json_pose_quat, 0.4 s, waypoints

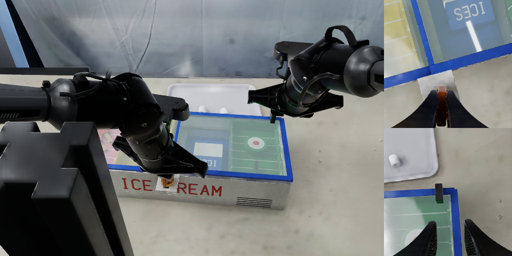R 380 -219 168, 58 -5 -81, -8 -100 0, 25. L 252 9 120, 31 -11 -94, -36 -93 -1, 8. Camera -157 -48 592, 75 2 -66, 3 -100 0
{"right": {"position": [0.380, -0.219, 0.168], "rotation": [0.015, 0.951, -0.039, 0.305], "gripper": 0.025}, "left": {"position": [0.252, 0.009, 0.120], "rotation": [0.028, 0.969, -0.179, 0.168], "gripper": 0.008}}

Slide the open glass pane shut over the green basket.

{"right": {"position": [0.357, -0.215, 0.178], "rotation": [0.013, 0.952, -0.034, 0.304], "gripper": 0.024}, "left": {"position": [0.250, 0.010, 0.119], "rotation": [0.040, 0.963, -0.214, 0.160], "gripper": 0.000}}
